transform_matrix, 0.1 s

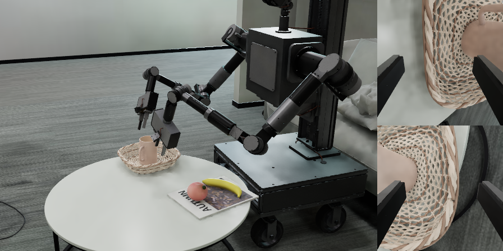R 557 -322 127, 37 48 -80, 19 -88 -44, 51. L 555 -15 132, 8 -43 -90, 21 -88 44, 50. Camera 1035 1678 878, -32 -88 -34, -94 34 0
right matrix: 0.910 0.193 0.366 0.557 -0.007 -0.878 0.480 -0.322 0.414 -0.439 -0.797 0.127; gripper: 0.051
left matrix: 0.975 0.208 0.079 0.555 0.222 -0.875 -0.430 -0.015 -0.021 0.437 -0.899 0.132; gripper: 0.050

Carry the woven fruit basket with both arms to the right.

right matrix: 0.906 0.198 0.375 0.558 -0.006 -0.878 0.479 -0.324 0.424 -0.436 -0.794 0.136; gripper: 0.049
left matrix: 0.975 0.207 0.084 0.557 0.223 -0.874 -0.432 -0.015 -0.016 0.440 -0.898 0.140
